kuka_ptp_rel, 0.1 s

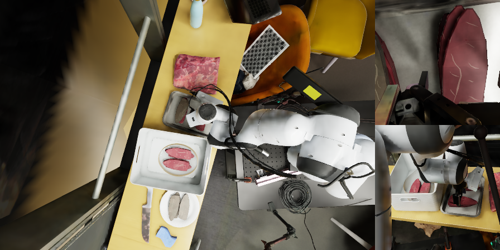R joints -26 33 3 -121 -4 155 -84, 523 -219 36, -1 -1 -100, -91 42 1, 89. Camera 603 -141 1175, 0 -3 -100, -100 2 0

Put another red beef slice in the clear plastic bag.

GRIP(48.5)
